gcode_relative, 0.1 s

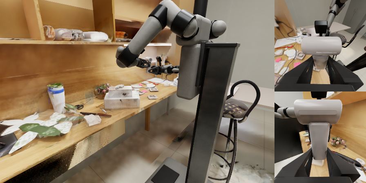R 368 -108 261, 47 88 0, 88 -47 -1, 36. L 371 -104 302, -44 -84 -32, -89 46 0, 37. Camera -285 767 456, 63 -71 -33, -75 -66 0

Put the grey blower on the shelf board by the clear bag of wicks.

T1 G91 G1 X0.0 Y-0.2 Z-0.4 A0.0 B0.0 C0.0 S73.8
T2 G91 G1 X0.1 Y0.3 Z-0.6 A0.0 B0.0 C0.0 S0.0
